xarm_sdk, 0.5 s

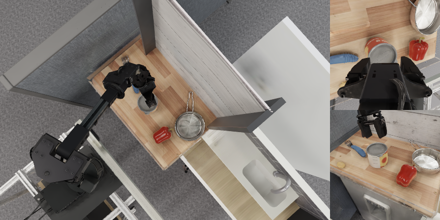R 301 65 101, -7 -33 -94, -16 -93 34, 55. Camera 287 -34 860, 4 4 -100, 78 -63 1
arm.set_servo_cartesian([301.4, 64.8, 100.5, 160.4, 0.9, -10.1])
arm.set_gripper_position(835)

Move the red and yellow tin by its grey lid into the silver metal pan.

arm.set_servo_cartesian([300.6, 81.4, 92.5, 160.1, -0.5, -9.6])
arm.set_gripper_position(849)
